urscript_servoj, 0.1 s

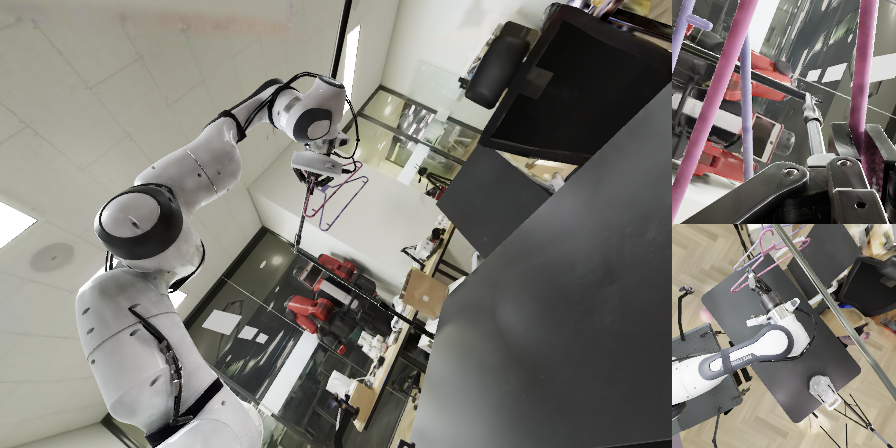R joints -29 22 14 -83 82 78 -37, 649 88 667, 3 100 0, -38 1 93, 7. Camera 24 -481 378, 68 71 19, 47 -23 -85
servoj([-0.5042, 0.3753, 0.2505, -1.4448, 1.4306, 1.3641, -0.6438])
rq_move(235)

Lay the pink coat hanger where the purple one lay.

servoj([-0.5394, 0.2365, 0.2327, -1.6338, 1.3830, 1.3389, -0.7231])
rq_move(255)
